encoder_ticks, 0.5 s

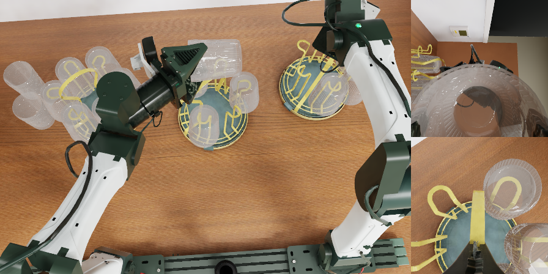R joints 1 108 97 -49 22 34, 469 -300 214, 48 -37 -80, -62 -78 -1, 4. L joints -17 79 50 29 37 -90, 373 29 336, 59 -81 0, 0 0 100, 77. Camera 15 32 903, 34 0 -94, -6 -100 -2
2061,3279,3157,1486,2300,2432,4,1855,2951,2616,2381,2474,1023,77

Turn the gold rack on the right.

2005,3221,3084,1548,2099,2106,0,1855,2951,2616,2381,2474,1023,36
